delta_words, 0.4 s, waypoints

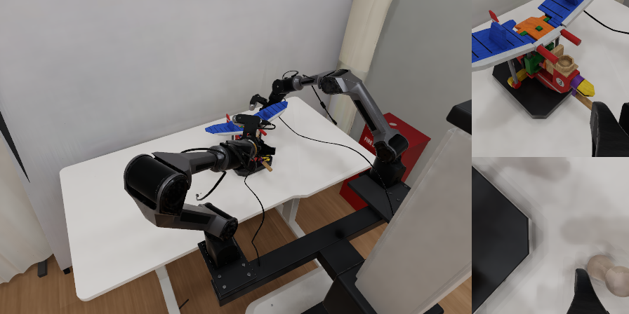R 113 791 1067, -33 94 7, 28 3 96, 38. L 57 576 678, 22 54 81, 97 -1 -26, 15. Camera 840, 0 68 73, 100 0 0

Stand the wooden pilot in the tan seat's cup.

R left 4 up 2 away 3 tipaway 1 tipleft 1 close 28 L open 1
